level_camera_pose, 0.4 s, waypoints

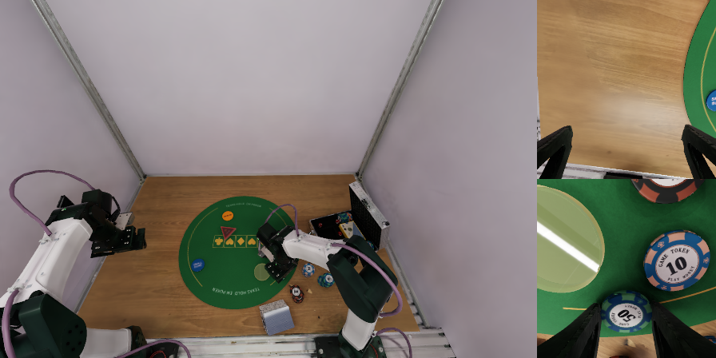R 54 800 292, 0 100 -1, 74 1 68, 39. L -444 659 317, -3 99 16, 98 0 20, 88. Camera 817, 1 72 69, 100 -1 0
R513700323500600499574501568039 L389665329497599516598500520088

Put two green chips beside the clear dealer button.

R513700323500600499574501568038
